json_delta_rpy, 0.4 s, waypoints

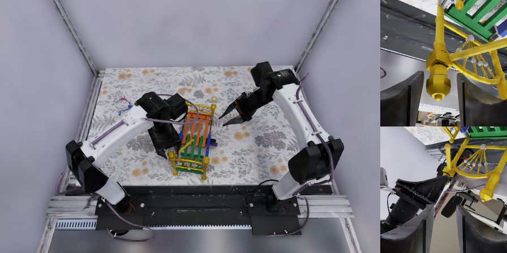R 245 -102 275, -2 66 -75, -68 -56 -48, 26. L 149 96 205, 0 -2 -100, 43 -90 2, 38. Camera -180 10 949, 51 2 -86, 0 -100 -2

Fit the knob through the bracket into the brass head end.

{"right": {"position": {"x": 0.0, "y": 0.1, "z": -0.2}, "grip": 0.31}, "left": {"position": {"x": -6.4, "y": -0.5, "z": -1.8}, "rotation": {"roll": 1.4, "pitch": 0.2, "yaw": -2.1}, "grip": 0.44}}
